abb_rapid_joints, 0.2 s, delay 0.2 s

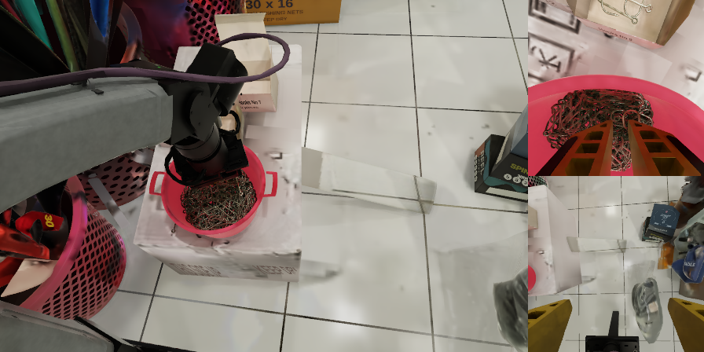R joints -12 77 97 -83 -6 -11, 273 -272 310, 46 1 -89, 1 -100 -1, 94. L joints -17 95 60 -45 -4 -42, 306 149 60, 17 1 -99, 43 -90 6, 14. Camera 65 3 547, 45 14 -88, 15 -99 -8
T_ROB_R: MoveAbsJ [-12.5,76.7,96.7,-83.3,-6.5,-10.9], vmax, fine, tool0;
T_ROB_R: g_MoveTo 94.4;
T_ROB_L: MoveAbsJ [-16.8,95.3,59.9,-45.5,-3.6,-42.0], vmax, fine, tool0;
T_ROB_L: g_MoveTo 14.4;

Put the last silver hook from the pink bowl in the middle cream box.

T_ROB_L: MoveAbsJ [-16.6,99.1,59.2,-44.4,-3.0,-41.9], vmax, fine, tool0;
